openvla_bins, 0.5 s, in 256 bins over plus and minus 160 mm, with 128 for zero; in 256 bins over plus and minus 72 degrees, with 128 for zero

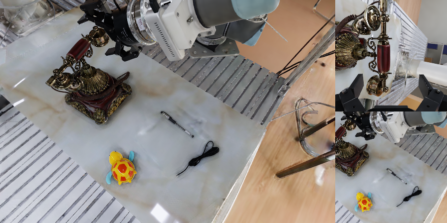R -179 -182 492, -80 -3 59, -47 -58 -67, 88. Camera 656, 3 -49 -87

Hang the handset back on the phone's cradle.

128 128 128 128 128 128 254
